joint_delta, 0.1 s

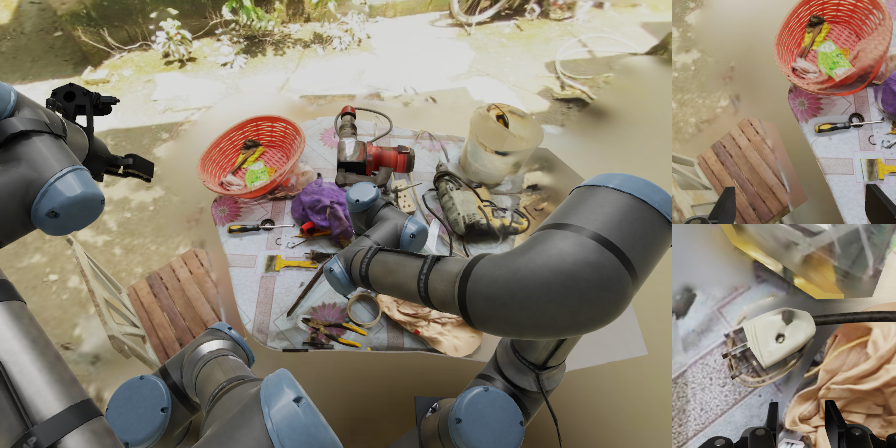R joints -46 -101 -126 -59 87 78, 372 -154 23, -16 -22 -96, -54 -80 27, 35. L joints -45 -54 -111 -86 71 41, 370 366 417, 45 -1 -89, 1 -100 1, 87. Camera -105 -34 973, 57 0 -82, 3 -100 1

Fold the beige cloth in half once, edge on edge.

R501496499505500500500
